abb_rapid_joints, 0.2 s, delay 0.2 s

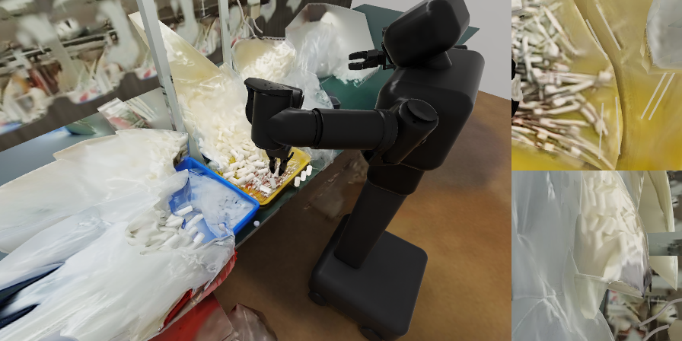R joints 8 -11 -57 -138 -2 54 76, 370 -449 219, 90 34 -27, 35 -94 0, 94. L joints 72 136 63 -124 86 71 -2, 335 186 26, 0 0 -100, -98 -22 0, 12. Camera -10 805 765, 41 -56 -72, -81 -59 0
T_ROB_R: MoveAbsJ [8.1,-11.2,-56.7,-138.1,-2.2,54.2,76.2], vmax, fine, tool0;
T_ROB_R: g_MoveTo 94.4;
T_ROB_L: MoveAbsJ [71.7,135.7,62.9,-123.5,86.3,71.1,-1.6], vmax, fine, tool0;
T_ROB_L: g_MoveTo 12.0;

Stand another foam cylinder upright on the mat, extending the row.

T_ROB_L: MoveAbsJ [67.2,123.3,63.4,-131.8,79.7,66.3,-9.4], vmax, fine, tool0;
T_ROB_L: g_MoveTo 6.7;
